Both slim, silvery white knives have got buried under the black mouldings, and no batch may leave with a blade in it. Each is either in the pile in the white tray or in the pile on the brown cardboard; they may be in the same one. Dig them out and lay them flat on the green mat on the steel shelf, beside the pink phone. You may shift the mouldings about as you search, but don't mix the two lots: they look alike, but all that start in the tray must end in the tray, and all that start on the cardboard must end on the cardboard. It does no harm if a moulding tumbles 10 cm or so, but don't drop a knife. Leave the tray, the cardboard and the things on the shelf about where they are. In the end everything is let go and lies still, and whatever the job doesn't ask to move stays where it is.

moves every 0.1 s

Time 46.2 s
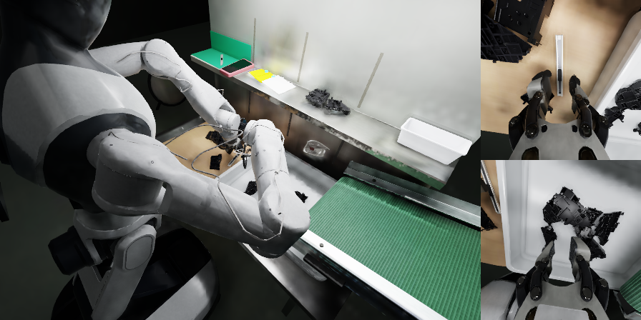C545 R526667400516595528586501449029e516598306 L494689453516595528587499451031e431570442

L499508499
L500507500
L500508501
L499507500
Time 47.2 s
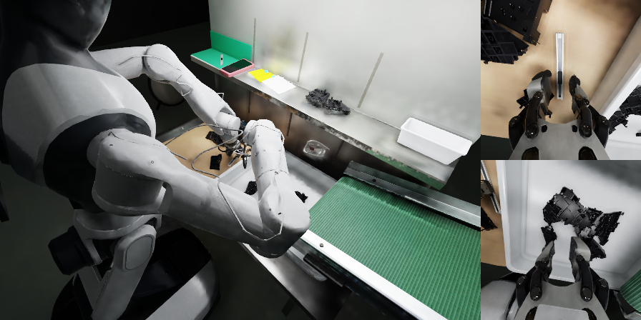C545 R525667400516595528586501449029e516598306 L494693453516595527588499452031e430574442

L500511500
L498513500
L499512500500501500500
L499509500
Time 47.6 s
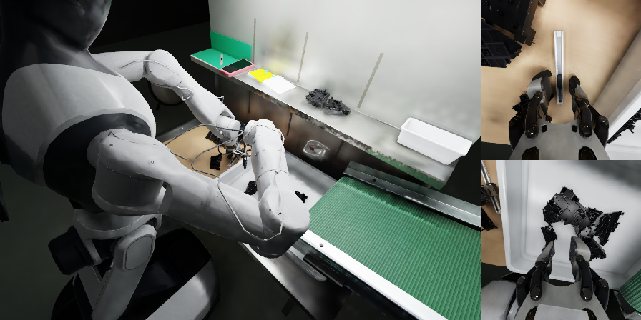C545 R525667400516595528586501449029e516598306 L494698453517595526587498451031e430578441

L499504500500501500469
L500501500500500500469e498504503
L500500500500500500481e498504503
L499501500500499500486
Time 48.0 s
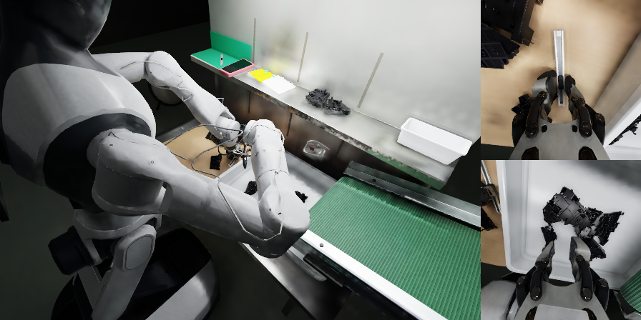C545 R525667400516595528586501449029e516598306 L494698453517595526587498450014e430579442

L499500501500499500486
L499500501500500501486
L499494501
L499488501
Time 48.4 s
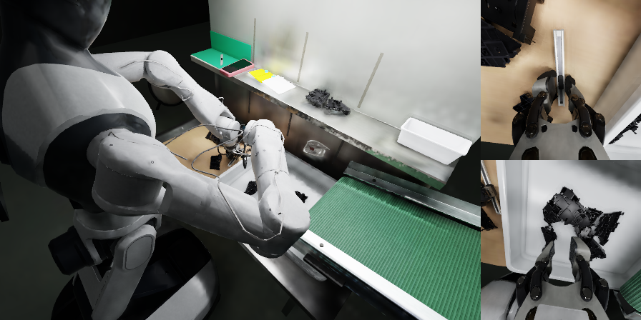C545 R525667400516595528586501449029e516598306 L493697453516595526587499450014e430579442

L501490501
L502496501
hold
hold
L499476501500499499490
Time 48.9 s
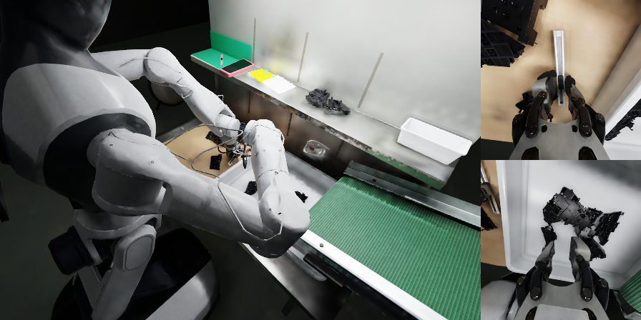C545 R525667400516595528586501449029e516598306 L493694453516595526587499450014e429575443

L498452502
L493442513503498497490
L484446519504496495490
L475450521504494495490
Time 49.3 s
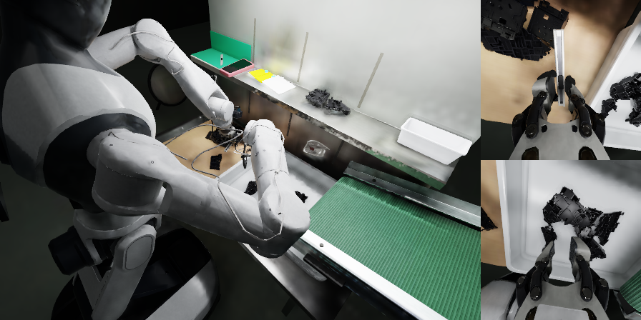C545 R525667400516595528586501449029e516598306 L488674459519593531589497455014e423557451

L475451521504494495490
L475452521504494495490
L475452522505494494490
L475452523505494494490
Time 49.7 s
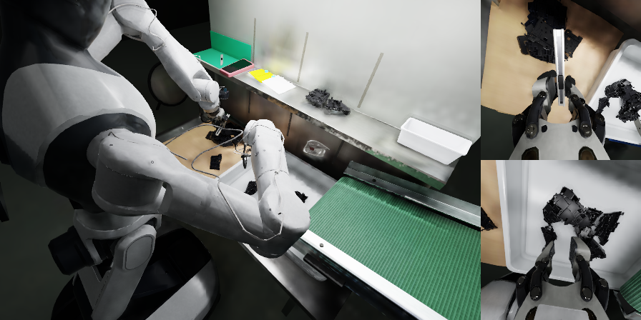C545 R525667400516595528586501449029e516598306 L477654468522589539593493464014e410540458

L474453523505494494490
L475452524505494494490
L474452523505494494490
L474452524505493494490
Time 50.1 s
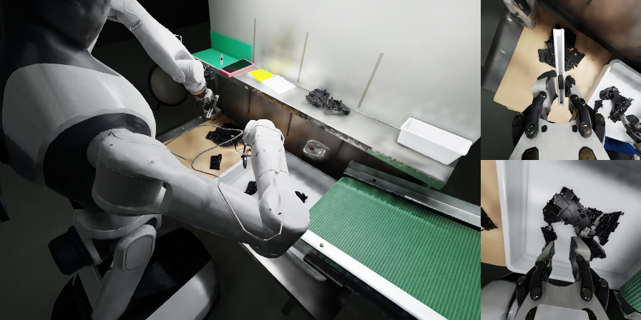C545 R525667400516595528586501449029e516598306 L466635478525584547595487472014e394528461

L473453524505493495490
L474452524505494494490
L474452524505494494490
L474452525505493494490e458477485
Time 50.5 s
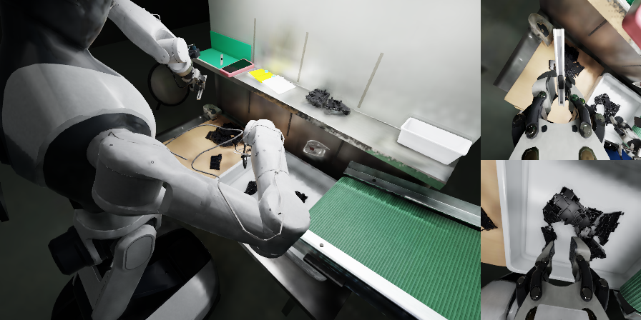C545 R525667400516595528586501449029e516598306 L455617488526579555596482480014e375519459

L475452526505493494490e459478481
L479453532503493494490
L482456536501493494490
L492467537499494494490
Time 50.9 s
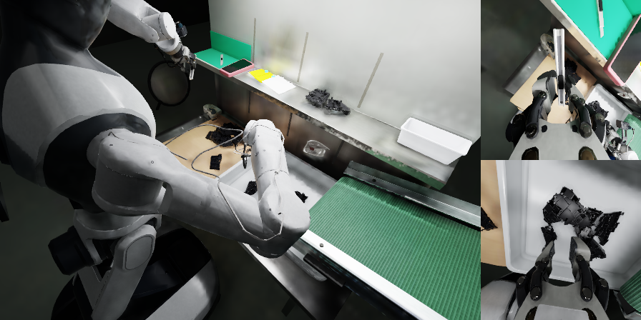C545 R525667400516595528586501449029e516598306 L447600500527576560596475488014e361514455

L500478535497496495490e496493492
L502483535496496496490e506491490
L500486525499497498490
L506493524497498498490
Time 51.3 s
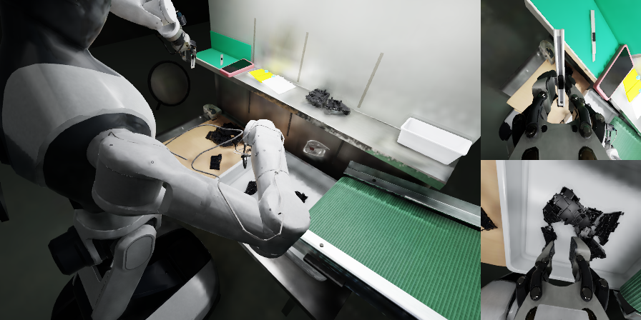C545 R525667400516595528586501449029e516598306 L448594511528578556595470494014e361513453

L512498529493499498490e519501503
L514498536492498498490e526502505
L508498526496498499490
L510501524496499499490
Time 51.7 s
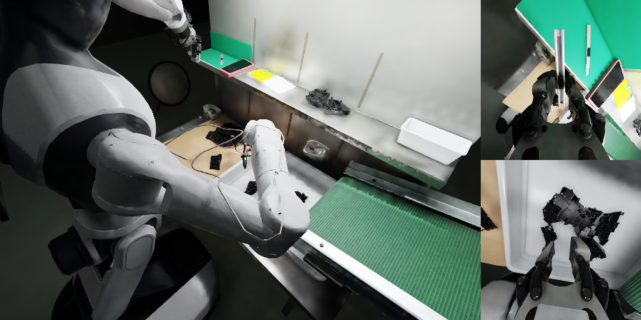C545 R525667400516595528586501449029e516598306 L452594522529582549595467498014e369515456

L515503527493500499490
L518503533492499498490
L513502523495499499490
L512503523496500499490
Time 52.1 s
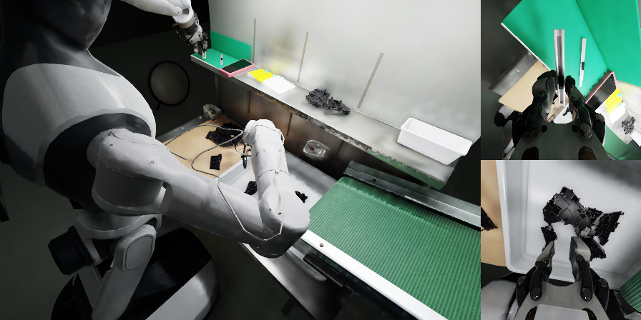C545 R525667400516595528586501449029e516598306 L457596531530586541594466502014e377520460

L516504526494500499490
L515505529494499499490
L512504521496500499490
L508508514
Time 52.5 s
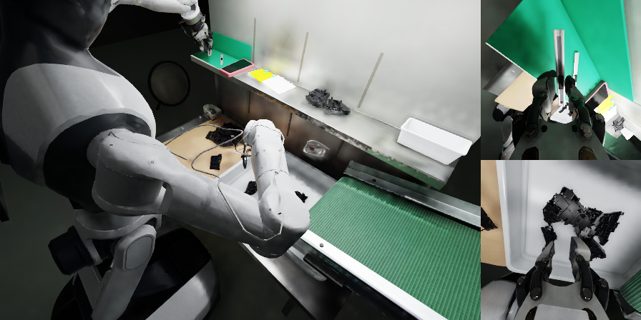C545 R525667400516595528586501449029e516598306 L463598541532589533594465505014e388529464

L507511509
L507512506499500500490
L507509505
L505507504
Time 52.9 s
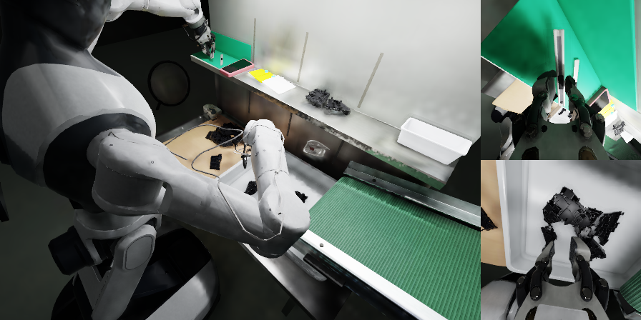C545 R525667400516595528586501449029e516598306 L465602544531589533594465505014e392533466

L504504502
L503504501
L502505500
L501506500
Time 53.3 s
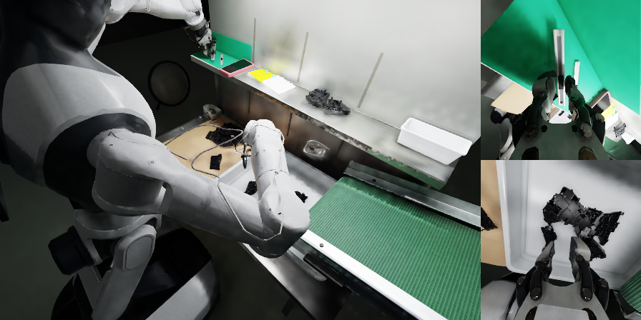C545 R525667400516595528586501449029e516598306 L466604544532589533594465505014e393535466

L501507500
L501504500
hold
hold
